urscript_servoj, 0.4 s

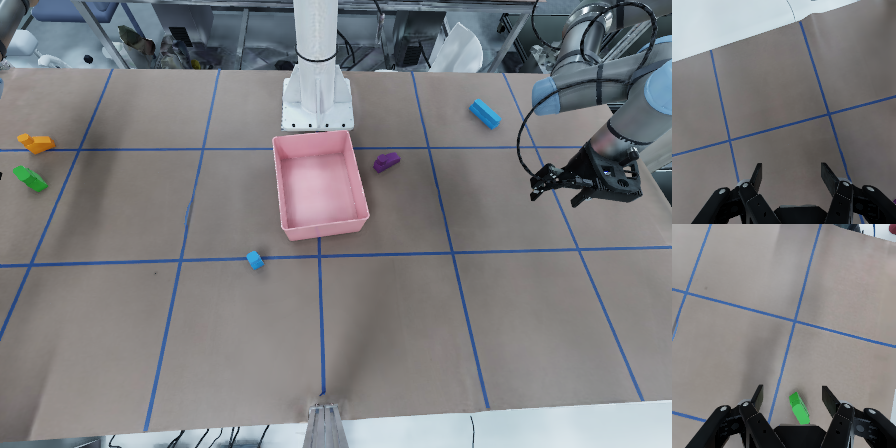R joints 88 -100 99 -81 133 -6, 446 -811 190, 7 -2 -100, 24 -97 4, 87. L joints -69 -101 -106 -89 -126 -17, 557 551 223, 10 6 -99, -26 -96 -8, 87. Camera 861 -12 789, -42 6 -91, 5 100 5
servoj([1.5280, -1.7470, 1.7342, -1.4053, 2.3134, -0.1059]) # right
rq_move(1) # right
servoj([-1.1981, -1.7551, -1.8548, -1.5515, -2.2009, -0.2964]) # left
rq_move(1) # left

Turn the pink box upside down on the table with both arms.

servoj([-0.9448, -1.9551, -2.0085, -1.3445, -2.0581, -0.6529]) # left
